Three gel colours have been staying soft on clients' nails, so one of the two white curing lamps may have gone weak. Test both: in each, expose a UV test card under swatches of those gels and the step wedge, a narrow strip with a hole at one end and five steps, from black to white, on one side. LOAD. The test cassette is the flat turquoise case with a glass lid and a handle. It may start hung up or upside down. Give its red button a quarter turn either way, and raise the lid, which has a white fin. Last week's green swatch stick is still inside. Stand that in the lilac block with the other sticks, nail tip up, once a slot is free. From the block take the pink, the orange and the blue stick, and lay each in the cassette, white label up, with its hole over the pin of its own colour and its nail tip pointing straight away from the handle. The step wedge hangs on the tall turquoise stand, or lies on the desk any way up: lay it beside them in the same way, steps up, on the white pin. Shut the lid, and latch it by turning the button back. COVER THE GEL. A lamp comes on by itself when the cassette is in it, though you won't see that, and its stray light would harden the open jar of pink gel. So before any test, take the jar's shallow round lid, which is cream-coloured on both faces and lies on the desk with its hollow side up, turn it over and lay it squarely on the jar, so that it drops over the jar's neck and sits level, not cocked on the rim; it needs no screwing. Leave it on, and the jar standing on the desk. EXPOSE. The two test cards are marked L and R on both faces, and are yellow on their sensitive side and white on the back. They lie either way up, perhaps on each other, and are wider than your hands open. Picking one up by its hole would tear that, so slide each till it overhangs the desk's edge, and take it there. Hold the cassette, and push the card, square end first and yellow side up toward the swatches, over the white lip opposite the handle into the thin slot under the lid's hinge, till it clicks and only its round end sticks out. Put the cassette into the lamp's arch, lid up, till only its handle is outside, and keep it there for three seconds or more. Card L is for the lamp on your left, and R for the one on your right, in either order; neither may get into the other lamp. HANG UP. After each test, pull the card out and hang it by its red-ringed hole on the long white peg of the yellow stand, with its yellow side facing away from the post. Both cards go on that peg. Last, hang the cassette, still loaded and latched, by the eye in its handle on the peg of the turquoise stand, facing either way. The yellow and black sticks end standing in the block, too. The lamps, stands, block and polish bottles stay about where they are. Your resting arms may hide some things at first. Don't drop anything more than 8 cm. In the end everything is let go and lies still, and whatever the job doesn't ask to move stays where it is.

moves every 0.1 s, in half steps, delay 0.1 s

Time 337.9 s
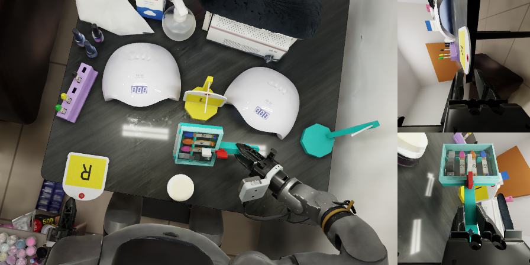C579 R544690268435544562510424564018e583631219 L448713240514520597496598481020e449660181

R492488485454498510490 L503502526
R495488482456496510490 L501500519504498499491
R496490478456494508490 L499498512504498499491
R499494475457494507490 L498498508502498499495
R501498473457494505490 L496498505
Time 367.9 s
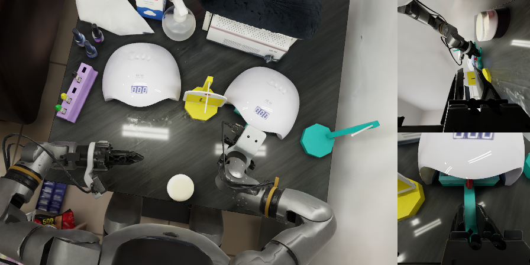C579 R554711278535573559586500449018e573654232 L492689262600500497500599513019e429663233

hold
hold
hold
hold
hold
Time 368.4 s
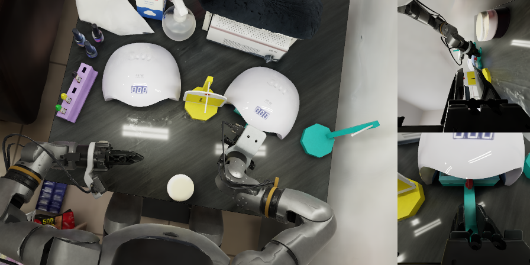C579 R554711278535573559586500449018e573654232 L492689262600500497500599513019e429663233

hold
hold
hold
hold
hold
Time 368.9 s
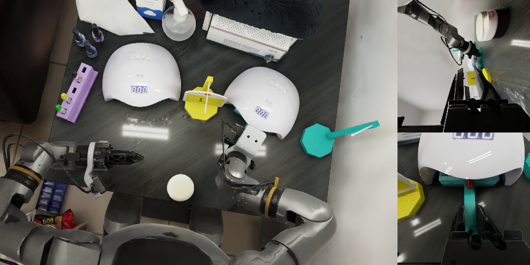C579 R554711278535573559586500449018e573654232 L492689262600500497500599513019e429663233

hold
hold
hold
hold
hold
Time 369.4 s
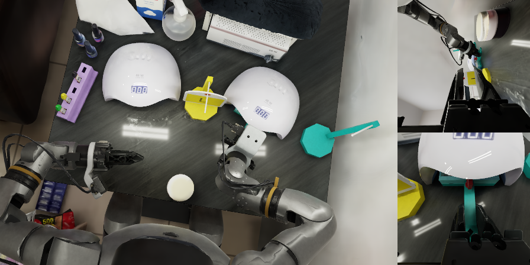C579 R554711278535573559586500449018e573654232 L492689262600500497500599513019e429663233

hold
hold
R497500489 L506500500489496501500
R492500477500494500490 L513502499479494502500
R487502472500490500490 L517496499473492501500
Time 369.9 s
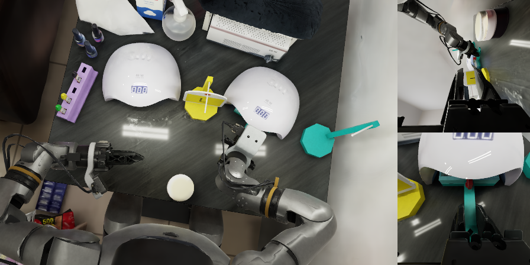C579 R554711278535573559586500449018e573654232 L492689262600501498499599512019e429663232

R487504465500488500490 L519496497470494502500
R487506463498488501490 L519494497470492502500
R489504464498488501490 L519494497471494500500
R490506462498486501490 L520494495471494500500
R489506459498484499490 L520496495469494500500
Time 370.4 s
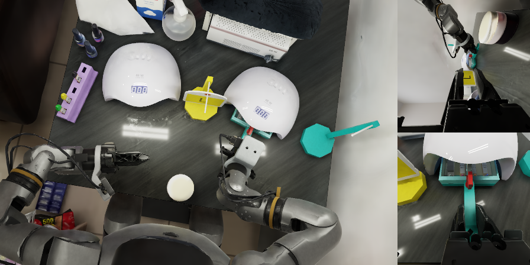C579 R553710272530572562590500456018e575654228 L495690262600506504495599489019e429663231

R489506459498486499490 L520494495469494500500
R489506459498486501490 L518498495468494502500
R491506458498486501490 L518498497468494502500
R493506459498486501490 L516498496468494502500
R491506458498486501490 L518498497469496500500
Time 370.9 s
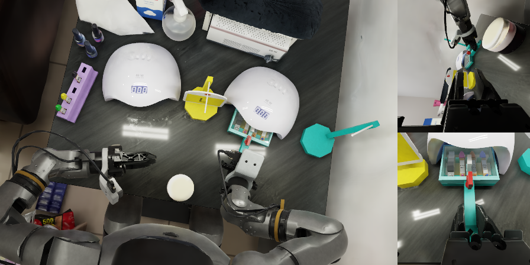C579 R552710265525572565594500465018e578653224 L499690261599509507493594467019e429663231

R491506458495486503490 L517498499469496500500
R492506456495486503490 L517498499471496500500
R492506456495486503490 L515498498468496502500
R492506454496484501490 L517498499468496502500
R493506457496484501490 L515498500469496500500
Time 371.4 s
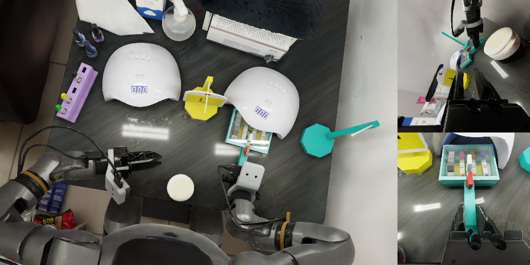C579 R552710259519572567596500473018e580651220 L502690261599513508493586449019e429663232

R492506454495484503490 L515500500469498500500
R493504452495484503490 L515500500468498502500
R493504452495484503490 L515500500468498502500
R493502452495480503490 L513500499469500500500
R493502450493476502490 L513500499469500500500
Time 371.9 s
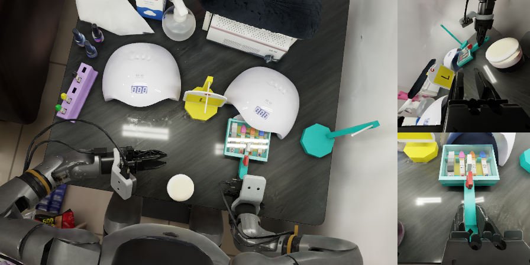C579 R552710252510571570599499486018e582647215 L505690262598517507494570429019e429662234

R493502452493476502490 L511500499469500500500
R491500452493470502490 L512502501463500500500
R491498452495464503490 L514500502458500501500
R495496457495460503490 L513500504454500500500
R492494462497458503490 L515500500454502500500
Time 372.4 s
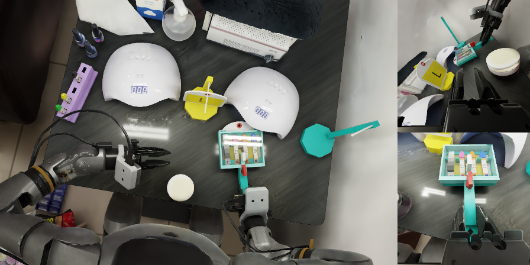C579 R552708246495571571600498509018e583640211 L507691262598519503494549413019e430662237

R489492472498458506490 L514500502455502498500
R489490478500458506490 L513500504453502497500
R492488485500460508490 L512500503453502497500
R491488487500460508490 L509500505454502500500
R496490493509468498490 L509500505454504500500
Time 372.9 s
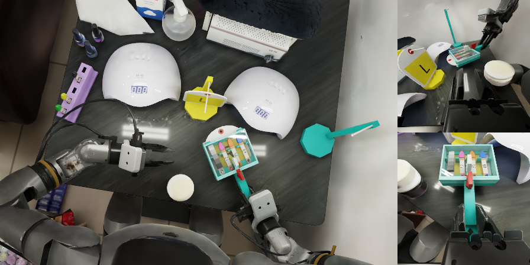C579 R551705245473568568592499538018e583633208 L509691263598518497493520402019e432662240

R501492498515474490490 L509498505454504500500e512510508
R505490505523478484490 L509498505453504497500e511512505
R505490505524478482490 L506496508455502498500
R506490508526478482490 L506494510457502498500
R504490507526480482490 L506492510457502498500
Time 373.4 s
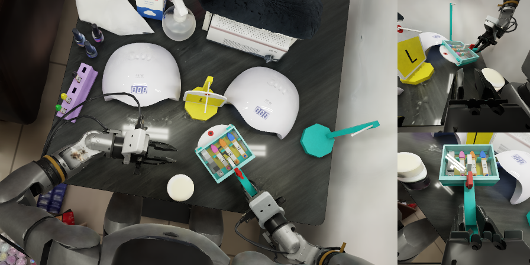C579 R552701248462560571579481559018e583632209 L510691264598515488491482402019e434664242

R506488508526480482490 L507494506455502498500
R506488508526480482490 L507496504455504498500
R506488508526480482490 L506496502471504498500
R506488508526480480490 L504496501486502498500
R508488508526480480490 L502496501
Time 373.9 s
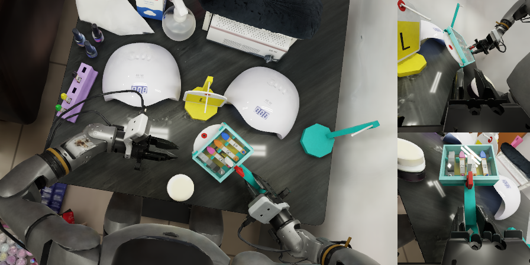C579 R553697252457549576562455564018e583632209 L511691265598511484490455411019e436664245

R508490508524482482490 L504496501
R508496502516490488490 L504496501
R506496502513490489490 L504496501
R507496504515490490490 L502496501
R509496505515490490490
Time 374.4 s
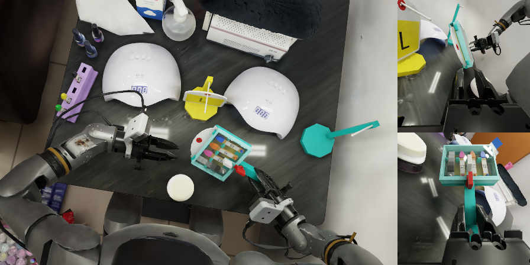C579 R554695255452541578546437562018e583633210 L511690265598510484490454412019e436664245

R510496503515492490490
R508494502515492492490
R507494504513492491490
R508496502510494493490
R508498502510494493490
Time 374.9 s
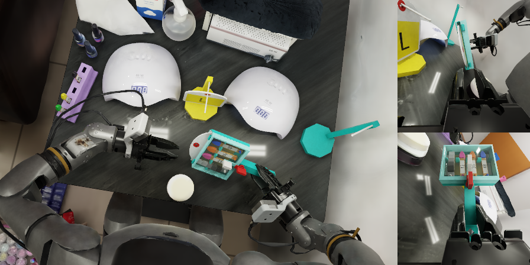C579 R555693257447535577534426558018e583633211 L511690265598510483490454412019e436664245

R510498503510496493490
R507496504512496493490
R510496503512496493490
R508498502510496494490
R508498502510496494490
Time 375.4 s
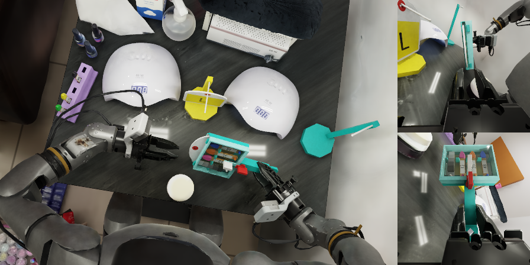C579 R556691258444532576525419553018e583633212 L511690265598510483490454412019e436664245

R507496504510496494490
R509494505512496495490
R509494505512494493490
R508496502510496494490
R508500500505500497490
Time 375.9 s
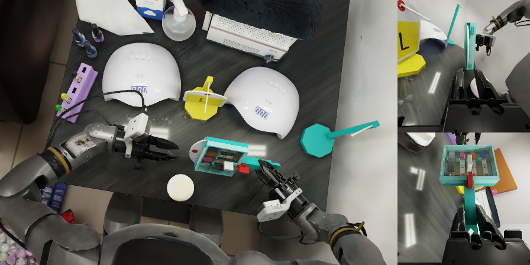C579 R556690260440528574515412546018e583634212 L511690265598510483490454412019e436664245

R506502500
R506502500
R504500499
R504500499
R505502497
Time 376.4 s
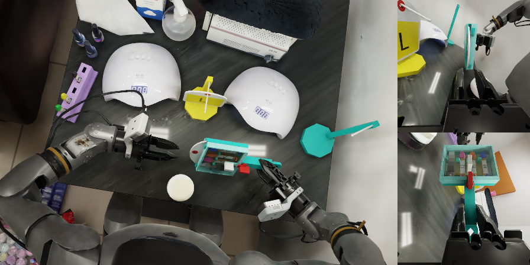C579 R557689260439528574514411544018e583634213 L511690265598510483490454412019e436664245

R503502497
R503504497
hold
hold
hold
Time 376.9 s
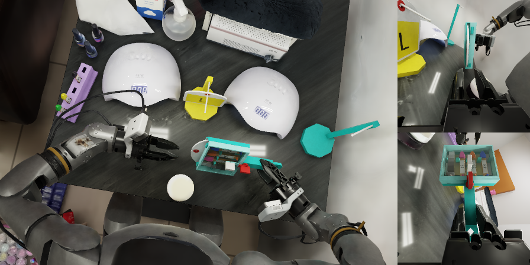C579 R557690260440527575515412544018e583634213 L511690265598510483490454412019e436664245

hold
L511500499
L522500496
L528502495502498501500
L529502494
L526504495
L524504494
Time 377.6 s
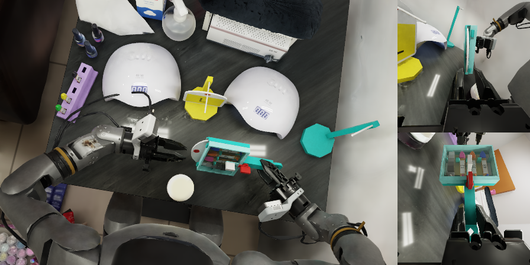C579 R557690260440528575515412544018e583634213 L516689265598508485490454412019e438666246

L520506495
L520506495
L520506495
L518506495
L511506497
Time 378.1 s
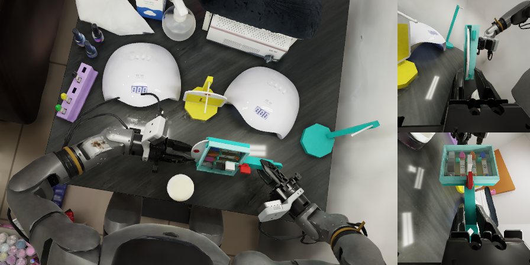C579 R557690260440528575515412544018e583634213 L521689264598508485490453412019e440667247

L507506498
L504506499
L502506499
L502506501
L500504500
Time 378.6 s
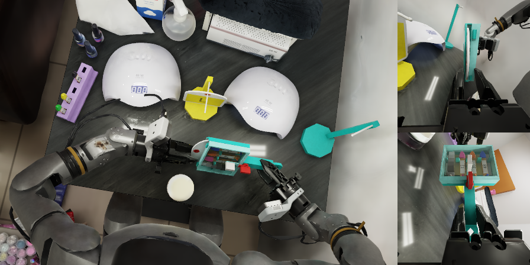C579 R557690260440527575515412544018e583634213 L522690263598508484490453412019e441668247

L500504500502500501480
L500504500502500501480
L500502500500500500493
hold
hold
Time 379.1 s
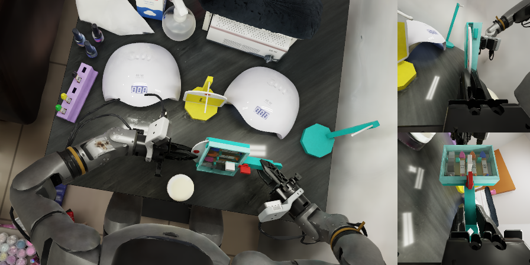C579 R557690260440528575515412545018e583634213 L522690264598509485491454412003e441668247

hold
R502498501 L496500499
R504500499 L494500500
R506500500 L492500500
R508500500 L489500501
R515500498 L482498503
R521500498 L476498506
R526500497 L471500506
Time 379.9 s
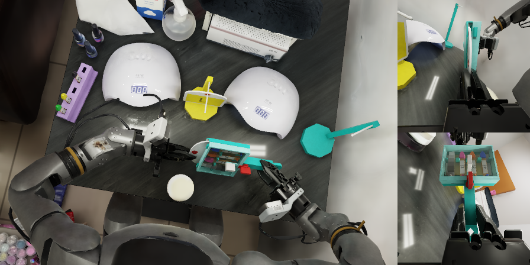C579 R557690259439527574517412545018e583635213 L521690263598509483489454412003e441667247

R532500497 L470500510
R521498498 L482498505
R517498499 L484496504
R516500500 L482496505
R517500499 L482496505
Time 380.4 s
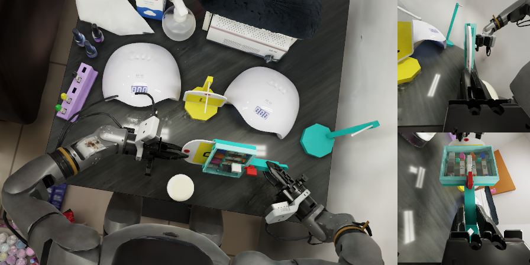C579 R561690259439527575516412545018e583635213 L516690264598510484490455411003e438666246

R517500499 L484496504
R517500499 L484496504
R515500500 L486496504
R515500500 L486496504
R513500499 L486496504
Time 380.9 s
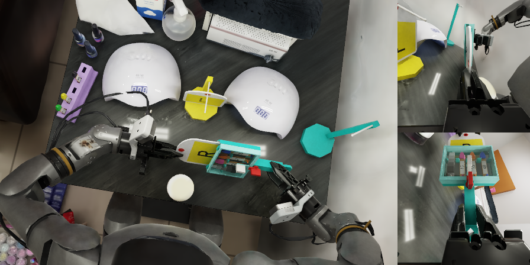C579 R563690258439527575516412545018e583636214 L514690264598510484490455411003e437665245

R513500497 L486496504
R515500498 L486496504
R515500498 L486496504
R511500499 L489496503
R511500499 L491494504
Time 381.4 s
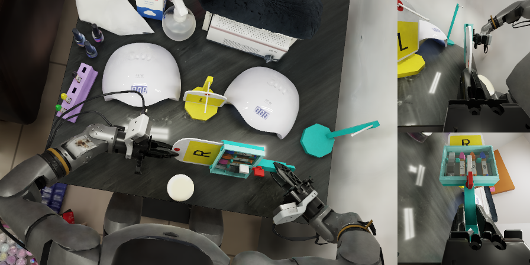C579 R565690258439527575516412544018e583637214 L511690265598510484490455411003e436664245

R511500497 L488494505
R513502497 L488494507
R511502497 L488494507
R509504496 L490494507
R507504496 L493494509
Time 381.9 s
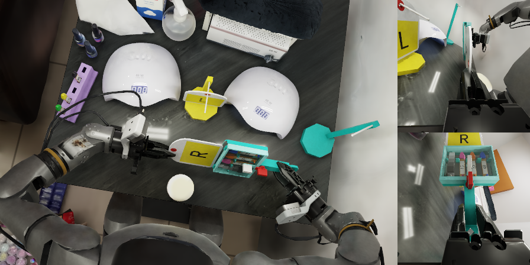C579 R567690258440526575516412544018e583638215 L510690264598510482489454412003e435663244

R504504495 L495494509
R504504495 L498494508
R503502497 L498494508
R503502497 L498496508
R503502497 L498496506
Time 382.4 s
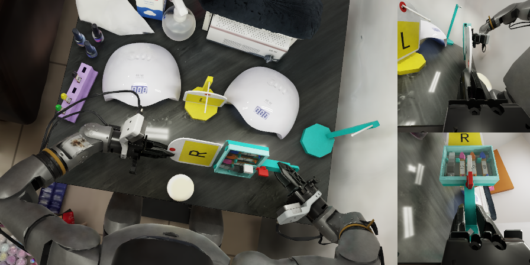C579 R568690258440526575516412544018e583638215 L509690265598510483489454412003e435663244

L499498504
hold
hold
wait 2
R508492500496500491490
R518486501491500481490
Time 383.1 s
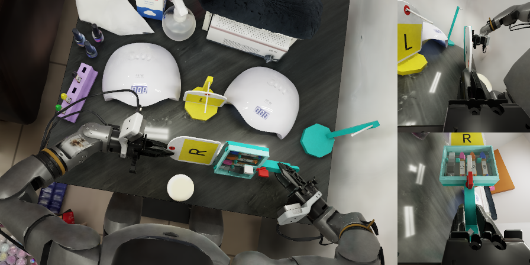C579 R568691258440528575515412545018e583637214 L509689265598509484490454412003e435663244

R516486502492500483490
R513484504490500483490
R514484502487498480490
R519478505489500478490
R515480506488498478490
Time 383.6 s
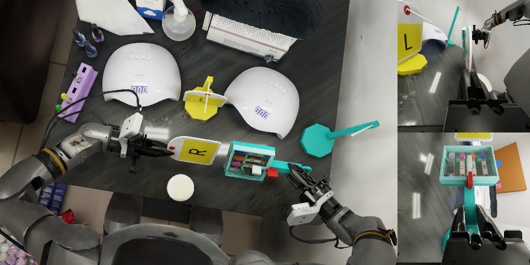C579 R574687257446544572500415552018e583629211 L509689265598509484490454412003e435663244

R515478506488498476490
R514478508490498476490
R512480508488498476490
R514476510487498473490
R511476511491498479490
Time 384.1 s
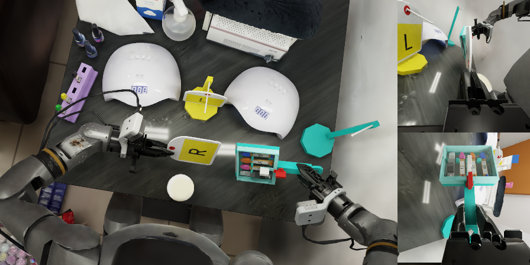C579 R578683257456562565482423562018e581622206 L509689265598509484490454412003e435663244

R511478513490498476490 L503496505508508508498
R515478514487498472490 L506494508514516516498
R514476516492498477490 L505498504512516518498
R514476516490498476490 L504504499511518522498
R517474515488498470490 L505502504514520525498
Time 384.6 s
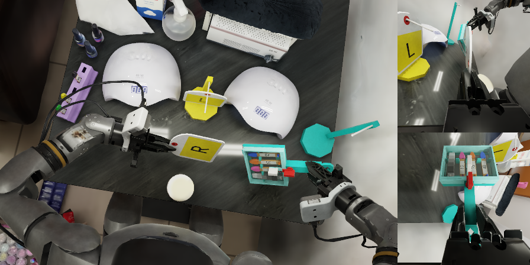C579 R582680257469576557467436569018e579618203 L510687268596516479487459410003e436660248

R514476516492498477490 L505502504513516520498
R515476519492498475490 L505504505512516524498
R518476517488498470490 L507502510515518529498
R522470519488500461490 L510498517518520534498
R524470519487500459490 L510502517517518536498
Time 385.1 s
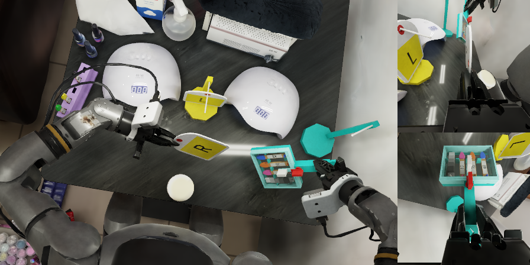C579 R586676258486588546454453575018e579617201 L512685270589535470482467407003e439655254

R524470517487502459490 L509502519516514538498
R524470517489502457490 L510500524518512538498
R515478514495502472490 L503502518511506526498
R515478513495502472490 L503502519513504527498
R520476512495504467490 L506498522515504529498
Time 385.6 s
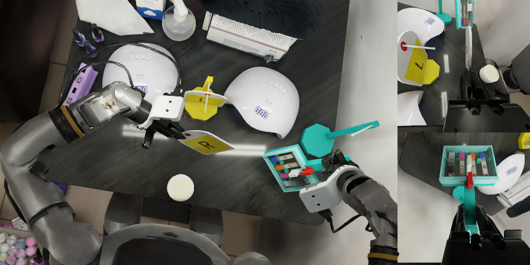C579 R590673258510593536444475579018e578616201 L514684274575557467478474406003e445648262

R517474513498502470490 L506496522516504525498
R515474513500502471490 L504502522514500525498
R516474509498504468490 L506500524516500525498
R516474509498506468490 L509496525518500526498
R517472507500506469490 L505500526518498524498
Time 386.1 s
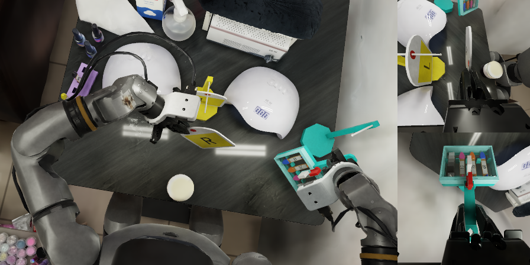C579 R593670258529591530443491582018e578616201 L517682276563572470478479405003e451643266

R514472508502504471490 L504502524516496523498
R515472506502504471490 L506500524517496521498
R515474506503504476490 L506500524515496519498
R513474506502504478490 L504502524516496517498
R511476505504504478490 L502502521515496514498
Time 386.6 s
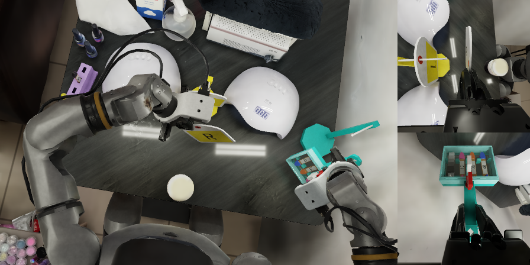C579 R595667258545585527444503583018e578616201 L519682279551583476480485403003e457639269

R509476505503502480490 L502502521515496514498
R509476507505502481490 L504500522513496512498
R512476503503504480490 L504500522513496512498
R512476503505504481490 L504500522513496512498
R509480505504502485490 L503500519512498510498
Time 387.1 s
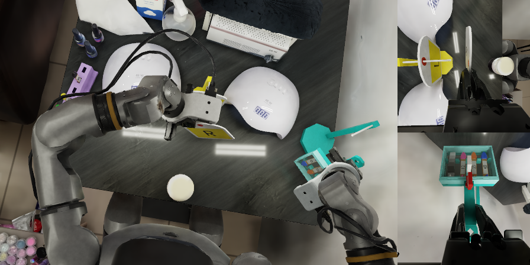C579 R596665257554580526446509584018e578616201 L519683280545587481481489402003e461637270

R509480505504502487490 L503500519514498510498
R510480503502504484490 L502500521516496511498
R510480501502504484490 L504500522515496513498
R510480503505502483490 L504500522515496513498
R508480502505502483490 L504500522515496513498
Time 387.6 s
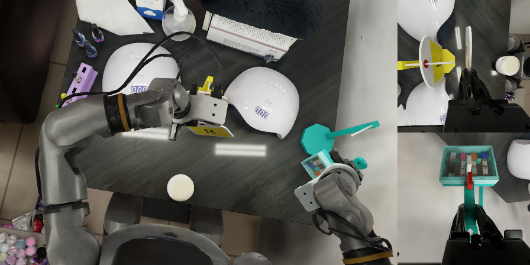C579 R598663256561575525448514584018e578616201 L521685281538592487482493402003e465636270

R508480500504504485490 L502500521514496510498
R508484502503504490490 L500498521513496506498
R507486504504502493490 L499496518510496503498
R507488506504502495490 L500492516508498502498
R505488505504502495490 L500492516508498502498
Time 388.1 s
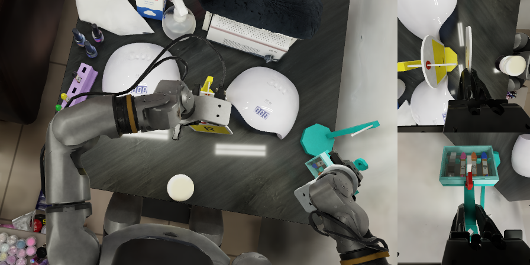C579 R598662255565572525449516585018e578616201 L521686282534594491483496401003e468636270

R505488505504502495490 L500494516508498502498
R505490505 L499496510
R503494505 L500496506
L501498504
hold
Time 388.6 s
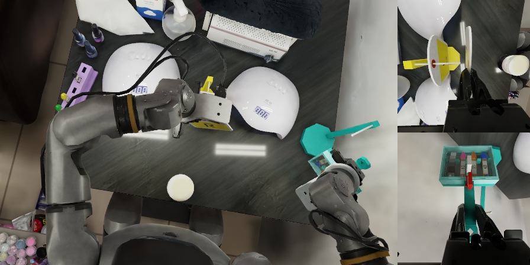C579 R599661256567570526450516585018e578616201 L521685284533594494484499401003e468635270

hold
hold
hold
L503498503
L504496509
L503496511
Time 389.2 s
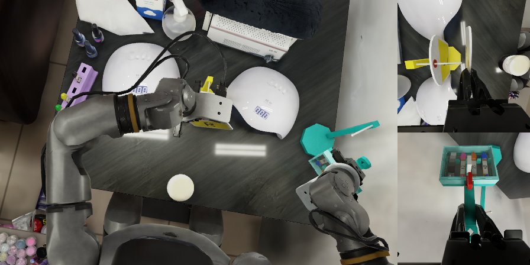C579 R599661256567570526450516585018e578616201 L521685284533594494484500401003e469635270

L503498511
L500500506
hold
hold
hold
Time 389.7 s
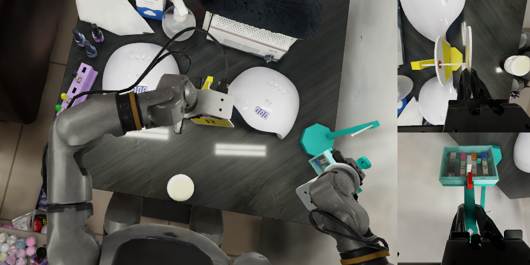C579 R599661256567570526450516585018e578616201 L522684286533594494484500401003e469634270

hold
L499500504
L500500506
L500500506
L503500505
L503500505
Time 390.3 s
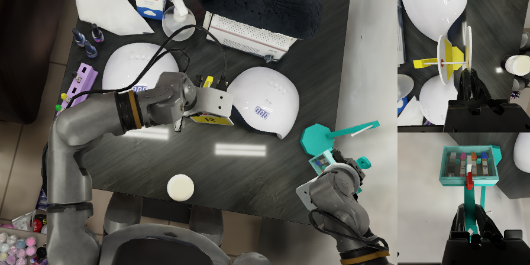C579 R599661256567570526450516585018e578616201 L521684287533594494484500401003e469634270

L503500505
L502500507
L502500507
L502498507
hold
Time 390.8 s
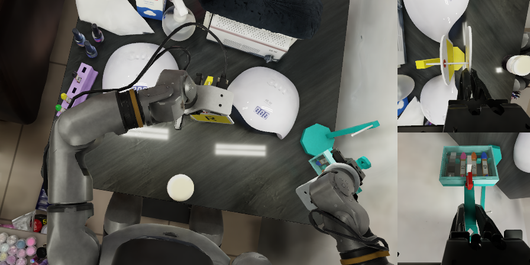C579 R599661256567570526450516585018e578616201 L522685288533594494484499401003e470634270

hold
hold
hold
R498506508502498501490 L503500505
R497514518 L504498509
R496516522504498501490 L503498511
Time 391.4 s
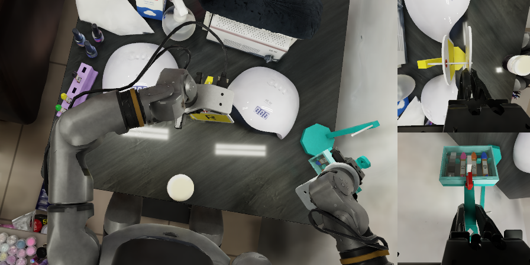C579 R599661257567570526450516585018e578616201 L522685288533594494484499401003e470634270

R498518522 L503498513
R500516523504500501490 L504498514
R500516523 L503500513
R500514521504498501490 L502498509501500498514
R499516525 L501498504500500500510
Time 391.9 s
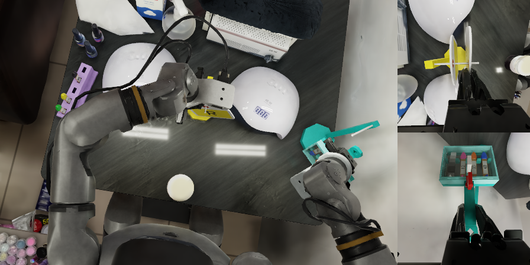C579 R598665263565570529448513585018e580619207 L522685291533594494484499401004e472634270

R498516522504498501490 L502500501500500500506
R500516523
R500514523504498501490
R497514524 L499502498
R504512522504498501490
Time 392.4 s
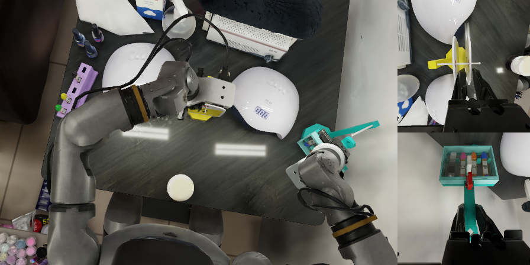C579 R597670268564570531446511584018e582622212 L523684292533594495484500401012e472634270

R506512522
R512506518 L494490498
R511500511504500499490 L490480499
R511496505 L492478500
R503498503 L494476498
